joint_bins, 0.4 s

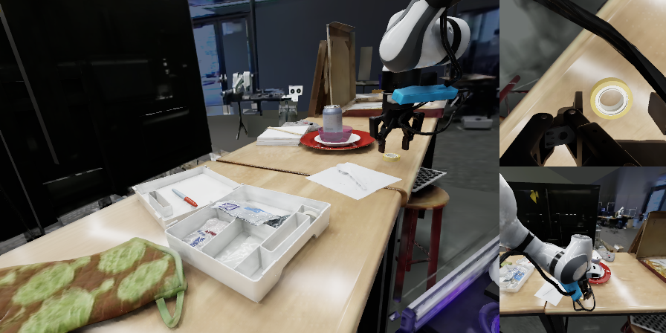R joints -10 -19 -9 -160 -6 142 12, 354 -119 35, 0 0 -100, 45 89 0, 66. Camera -55 579 286, 82 -46 -35, -52 -85 -10

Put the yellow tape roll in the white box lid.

128 131 128 127 128 133 127 70
